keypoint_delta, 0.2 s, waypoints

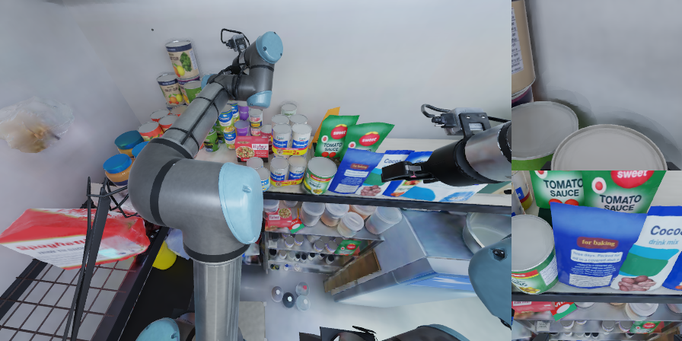R 344 335 260, 6 88 47, 100 -2 -9, 88. L -126 254 787, -52 45 72, 81 0 59, 73. Camera 596, -4 74 67, 100 5 0

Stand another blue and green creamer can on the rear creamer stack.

L482517520473500478536501527
